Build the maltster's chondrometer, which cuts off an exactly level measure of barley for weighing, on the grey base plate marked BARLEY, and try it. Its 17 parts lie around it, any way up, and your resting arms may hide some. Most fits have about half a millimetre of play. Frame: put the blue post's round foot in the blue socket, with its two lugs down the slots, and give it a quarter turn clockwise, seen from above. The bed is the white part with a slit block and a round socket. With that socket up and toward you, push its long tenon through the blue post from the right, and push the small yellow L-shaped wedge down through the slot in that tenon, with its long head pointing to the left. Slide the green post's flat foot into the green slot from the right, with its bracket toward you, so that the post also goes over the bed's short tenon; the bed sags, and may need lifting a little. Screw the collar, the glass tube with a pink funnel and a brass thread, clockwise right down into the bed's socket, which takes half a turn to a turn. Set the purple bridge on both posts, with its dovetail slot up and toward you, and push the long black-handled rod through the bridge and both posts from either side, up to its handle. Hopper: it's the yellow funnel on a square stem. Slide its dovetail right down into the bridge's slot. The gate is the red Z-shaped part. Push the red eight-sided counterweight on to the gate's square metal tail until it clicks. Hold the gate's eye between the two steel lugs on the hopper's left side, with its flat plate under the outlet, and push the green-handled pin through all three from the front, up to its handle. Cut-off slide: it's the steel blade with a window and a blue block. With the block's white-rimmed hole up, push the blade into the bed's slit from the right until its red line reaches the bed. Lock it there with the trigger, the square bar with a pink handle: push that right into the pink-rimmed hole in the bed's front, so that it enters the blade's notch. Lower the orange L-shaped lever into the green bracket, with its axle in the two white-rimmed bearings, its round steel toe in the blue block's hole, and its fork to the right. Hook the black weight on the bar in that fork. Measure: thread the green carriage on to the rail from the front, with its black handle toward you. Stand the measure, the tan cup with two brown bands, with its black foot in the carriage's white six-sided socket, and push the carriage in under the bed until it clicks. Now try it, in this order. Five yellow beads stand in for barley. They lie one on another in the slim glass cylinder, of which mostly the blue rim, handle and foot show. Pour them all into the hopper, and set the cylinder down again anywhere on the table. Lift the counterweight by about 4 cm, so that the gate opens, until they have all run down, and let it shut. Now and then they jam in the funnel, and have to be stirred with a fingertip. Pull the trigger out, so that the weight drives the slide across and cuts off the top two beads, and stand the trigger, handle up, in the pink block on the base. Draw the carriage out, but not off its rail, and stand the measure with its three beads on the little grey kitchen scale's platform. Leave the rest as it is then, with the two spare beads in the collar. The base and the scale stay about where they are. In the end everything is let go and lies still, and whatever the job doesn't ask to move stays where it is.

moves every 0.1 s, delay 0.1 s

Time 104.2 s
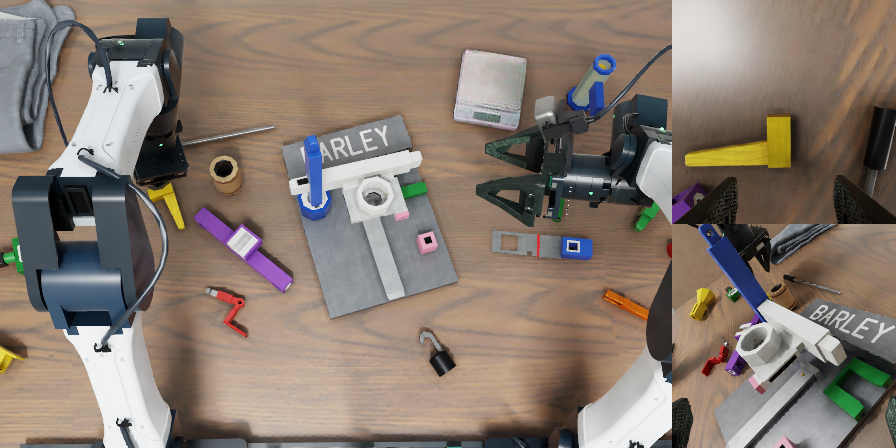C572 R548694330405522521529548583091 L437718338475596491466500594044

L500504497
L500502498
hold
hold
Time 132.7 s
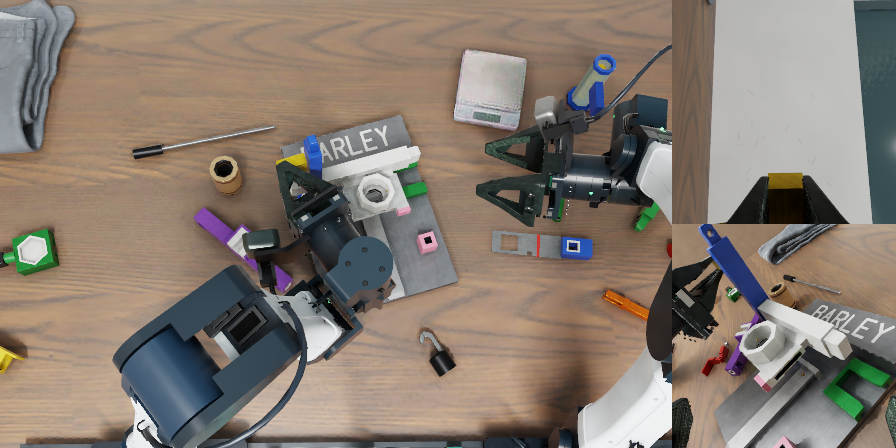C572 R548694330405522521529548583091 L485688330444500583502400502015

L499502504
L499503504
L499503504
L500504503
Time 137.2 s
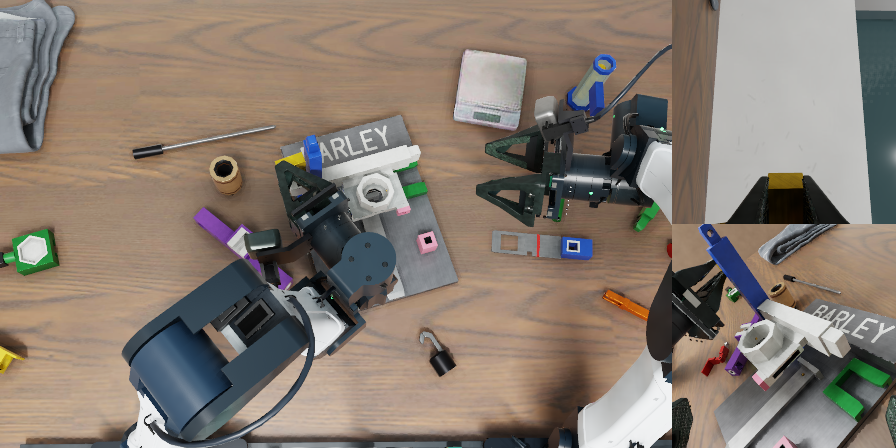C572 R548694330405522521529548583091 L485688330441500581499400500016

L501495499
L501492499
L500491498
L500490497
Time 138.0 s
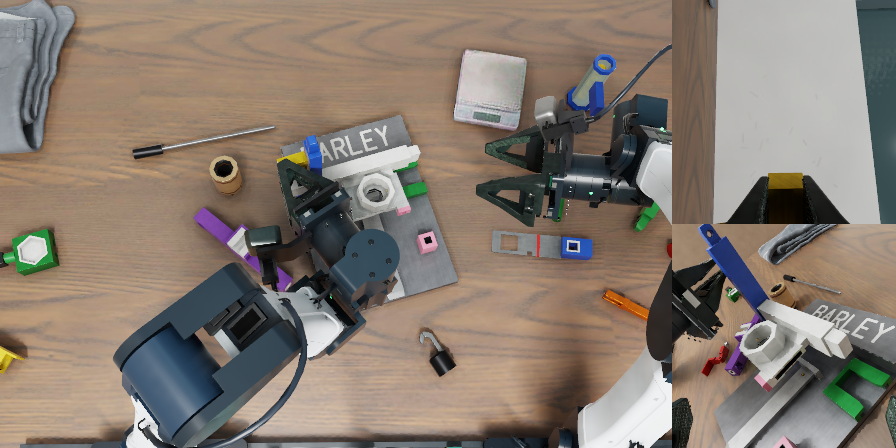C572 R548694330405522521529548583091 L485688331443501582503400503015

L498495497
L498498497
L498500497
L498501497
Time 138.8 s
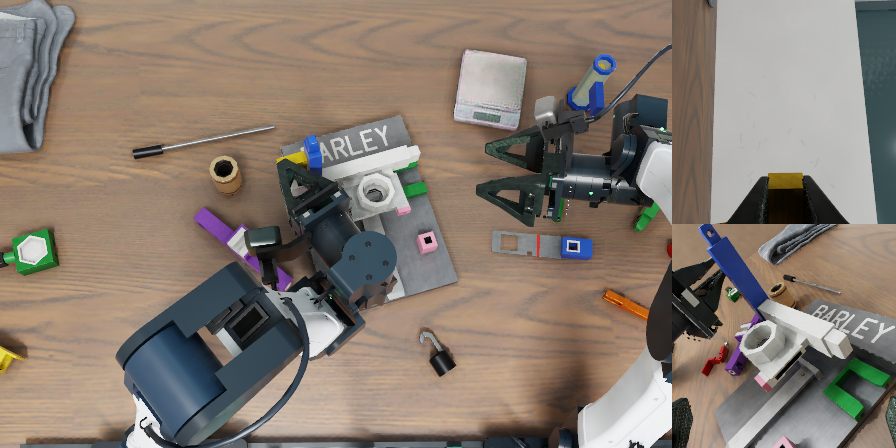C572 R548694330405522521529548583091 L485688330443500582502400502016

L498499497
L499499498
L499499498
hold
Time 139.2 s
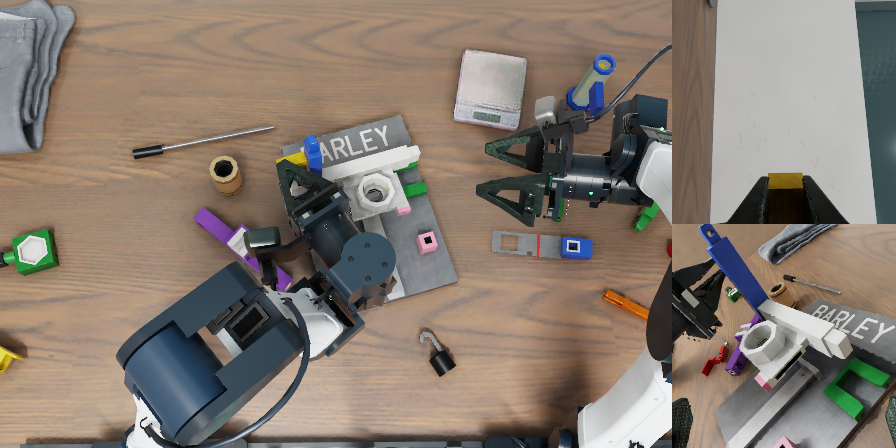C572 R548694330405522521529548583091 L485688330443500582502400502016

hold
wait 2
L500499499
L501498498
L501498498
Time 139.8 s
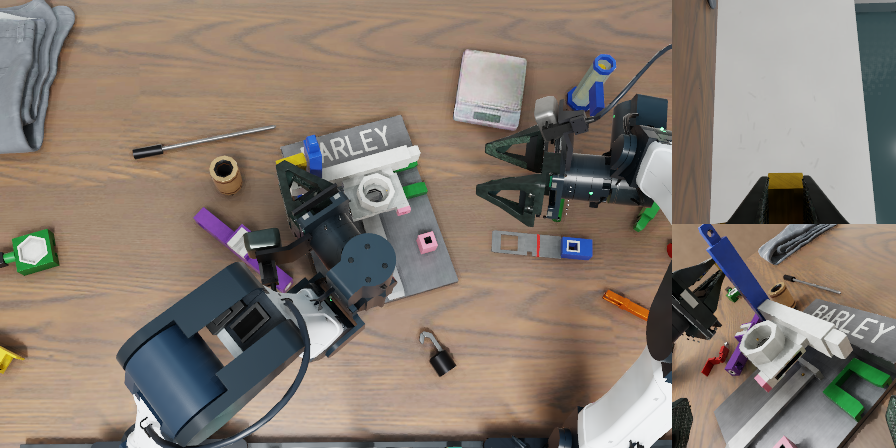C572 R548694330405522521529548583091 L485688330443500582502400502016

L500498499
L499499499
hold
L500499500
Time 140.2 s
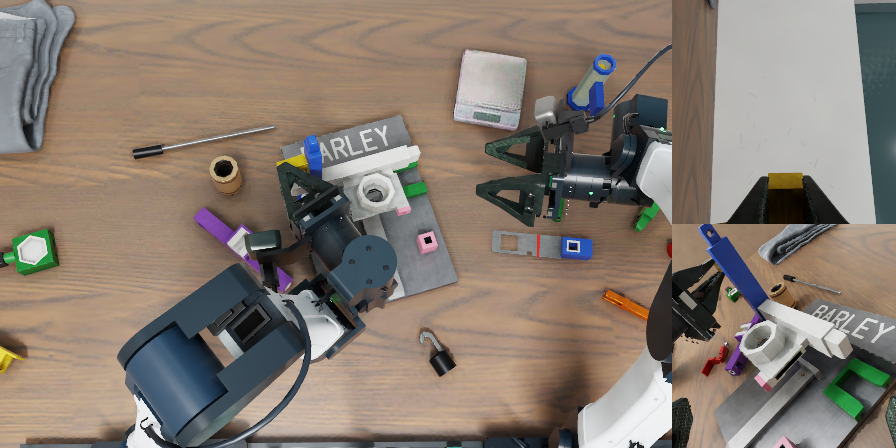C572 R548694330405522521529548583091 L485688329442500582502400502016

L500500501
L500502501
L500503501
L500505501
L500508501
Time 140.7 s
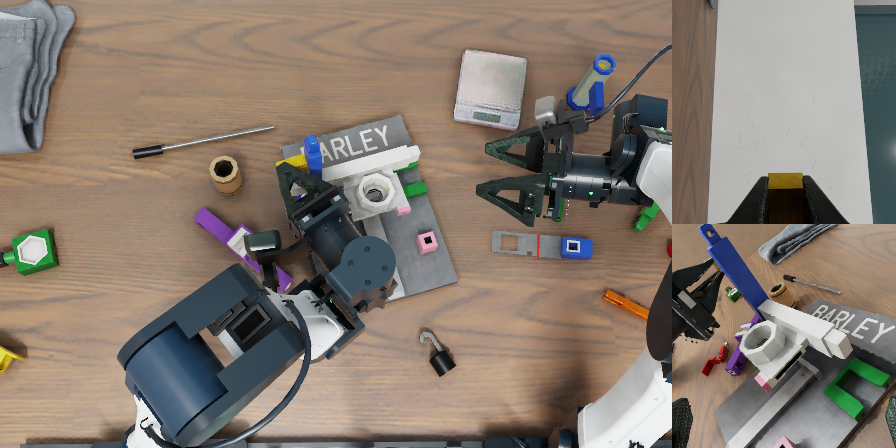C572 R548694330405522521529548583091 L485688329442500582500400500016

L500508501
L499507501
L499505501
L500505501
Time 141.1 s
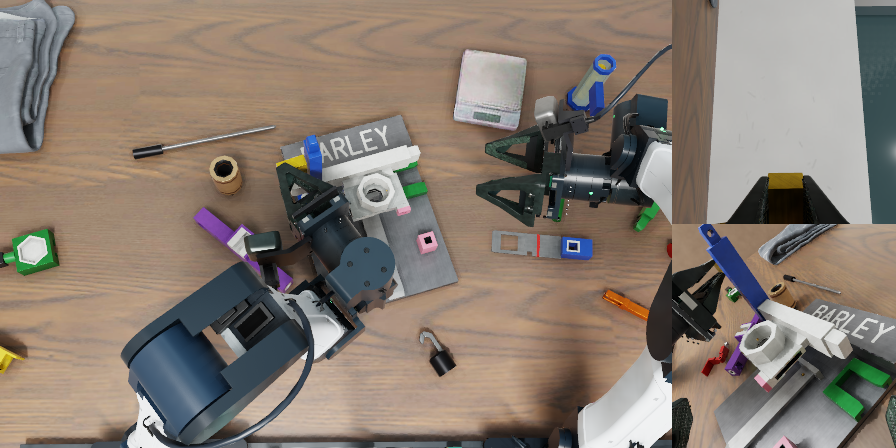C572 R548694330405522521529548583091 L485688329442500582500400500016

L500505501
L500505501
L500505501
L500505501
L500505501
L499505501
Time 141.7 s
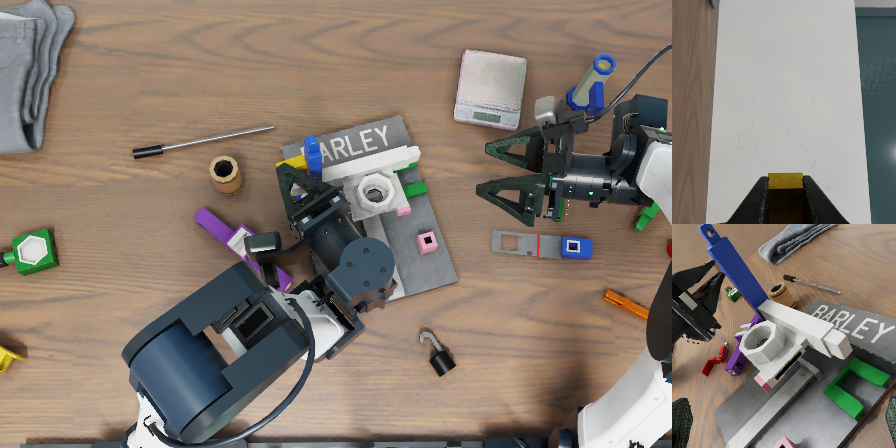C572 R548694330405522521529548583091 L485688329442500581499400500015

L500504501
L500504501
L500504501
L500504501
L501504501
L501504500
L501504500
L500504501
L500504501
L499503501
L499502502
L499502502
L499501503
L500501503
L500500504
L500500504
L500500505
L501500504
L501501504
L502501503
L502502502
L502503502
L502504501
L503505501
L503506501
L502506501
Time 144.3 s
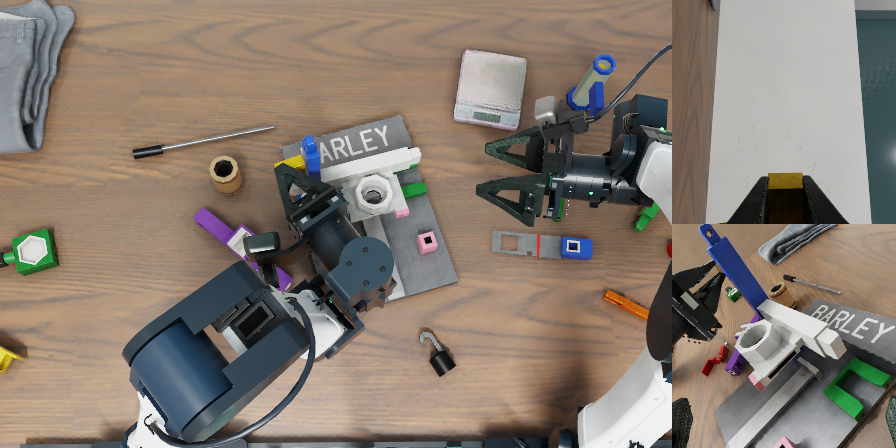C572 R548694330405522521529548583091 L485689329441500581499400499015

L502506502498502502490
L502505502498502502490
L502505502498502502490
L502505502498502503490
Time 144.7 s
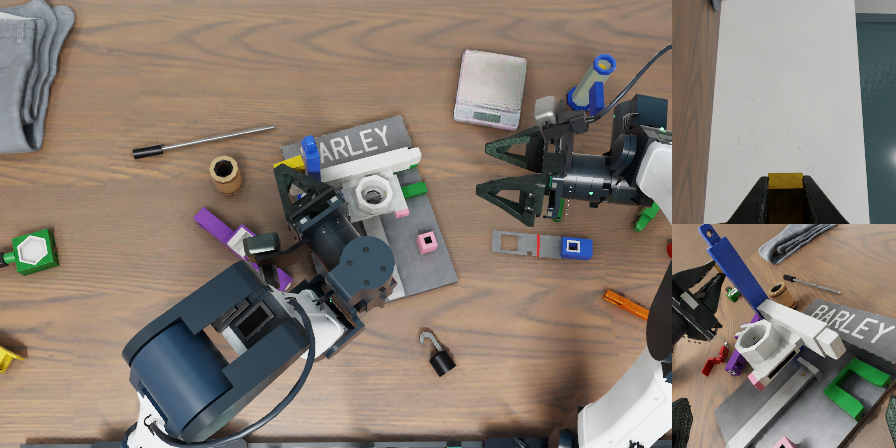C572 R548694330405522521529548583091 L484689329441500581498400499015

L502505502498502503490
L503506502497502504490
L503506502497502504490
L502505502498502503490
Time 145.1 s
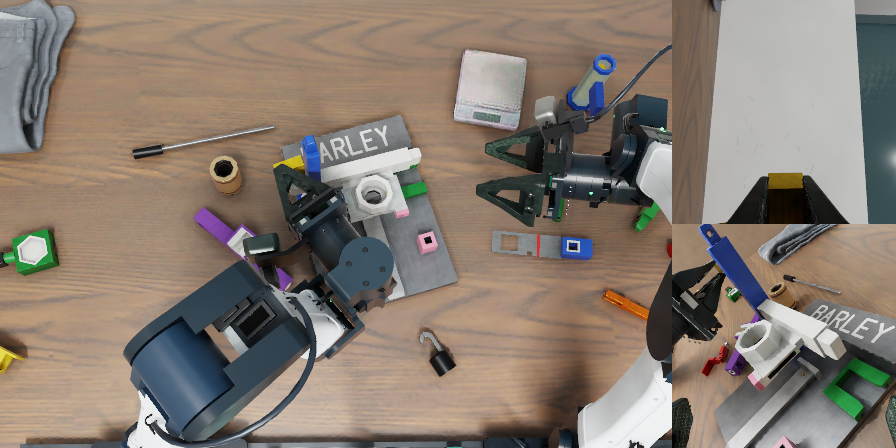C572 R548694330405522521529548583091 L484689329441500581498400499015

L502505502497502503490
L502506502497502504490
L502505502498502503490
L502506502498502503490
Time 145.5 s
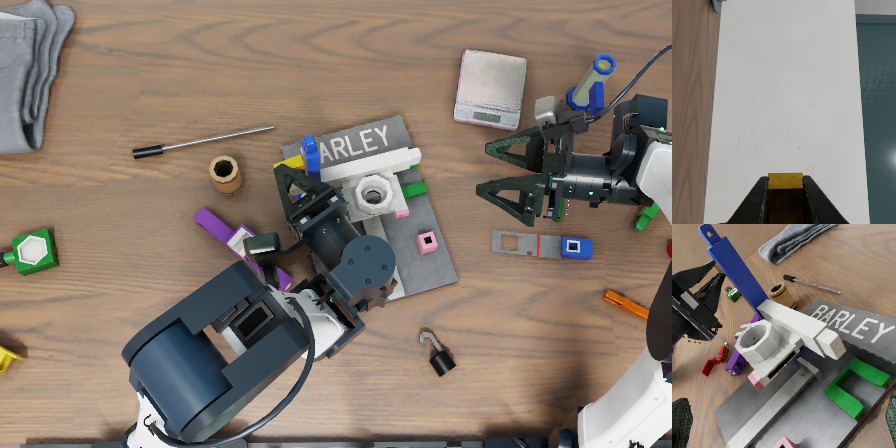C572 R548694330405522521529548583091 L485689329441500580497400498015

L502506502497502504490
L502506502497503504490
L502505502497503504490
R493499493504496494500 L502505502497503504490
R485497486508493488500 L502505502497503504490
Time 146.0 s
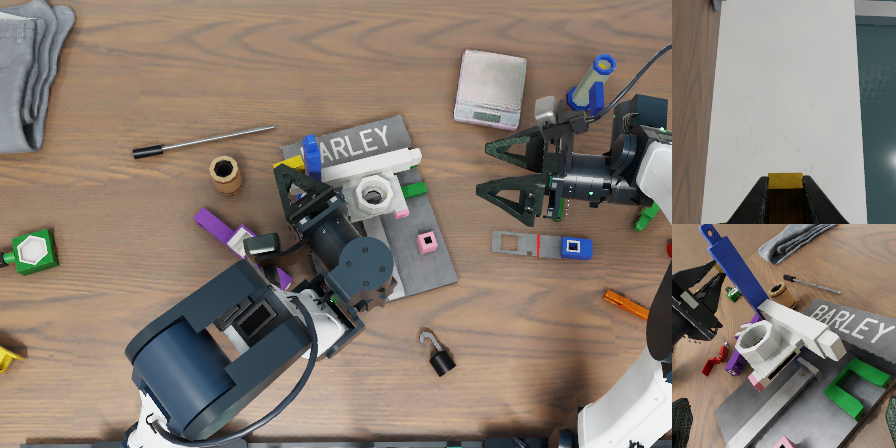C572 R548694330405523521529548582091 L484689329441500580497400498015

R482495481512490483500 L503505502497503504490
R480493477514489481500 L503505502497503504490
R482497476514488480500 L502505502497503504490
R484501476513488480500 L502505502497502504490
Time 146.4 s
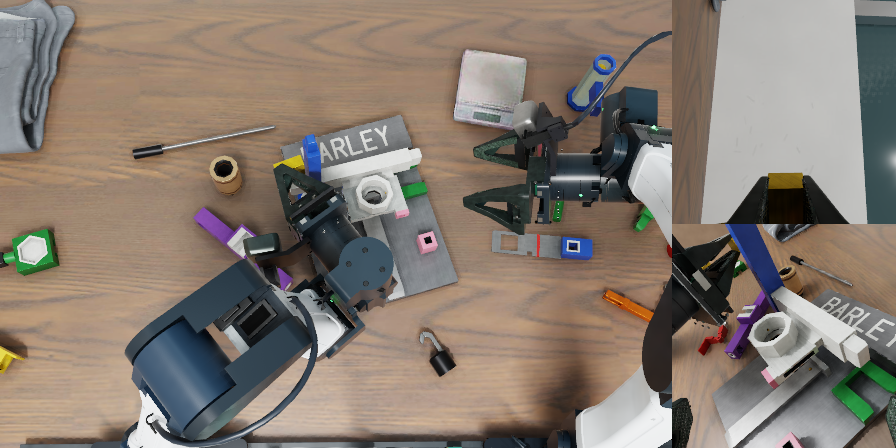C572 R542691325408535515527533590091 L484689329441500580497400498015

R484502476514487480500 L502505502497503504490
R485502476514487481500 L502505502497503504490
R486501476514487481500 L502505502497503504490
R487501477514487482500 L503505502497503504490
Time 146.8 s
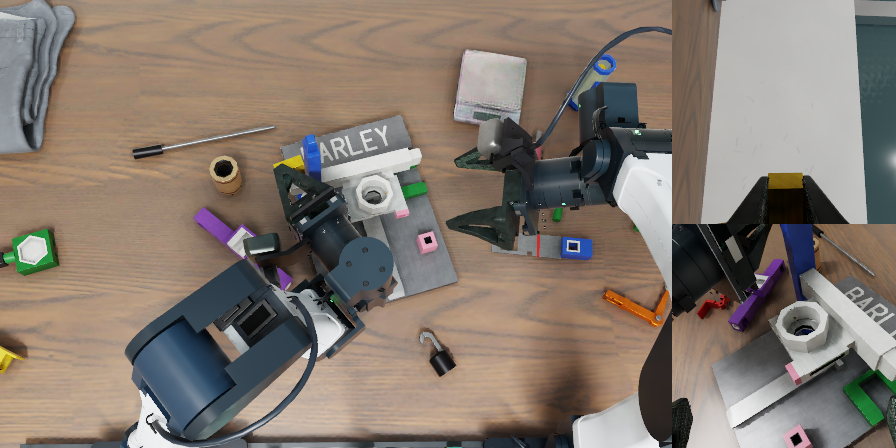C572 R536690318414550508519516597091 L484689329441500580497400498015

R488502477514486482500 L503505502497503504490
R488502477513486483500 L502505502497503504490
R489502479513485483500 L502505502497502504490
R491502482513487485500 L502505502497503504490
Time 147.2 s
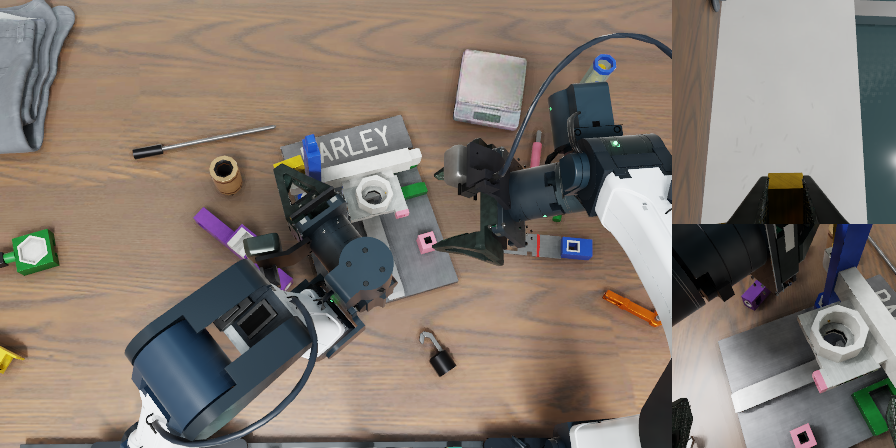C572 R531689312421562503505502600091 L484689329441500580497400498015

R495501488511490488500 L502505502497503504490
R497499490510491490500 L502505502497503504490
R497499491509492491500 L503505502497503504490
R496498492509492492500 L502505502497503504490
